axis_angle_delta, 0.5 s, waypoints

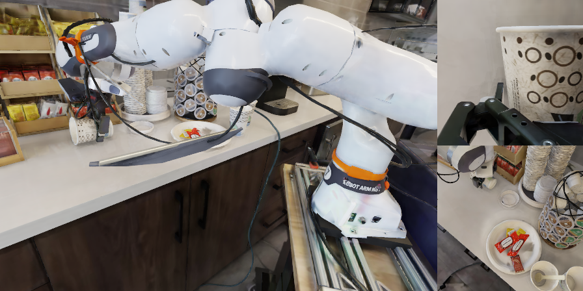R 778 -100 13, 18 10 -98, 77 -63 7, 78. Camera 267 536 397, 12 -88 -47, -98 -18 9

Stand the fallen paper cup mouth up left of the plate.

position: 2.4 2.3 0.6; rotation: -0.50 0.63 0.59 0.6; gripper: 7.8
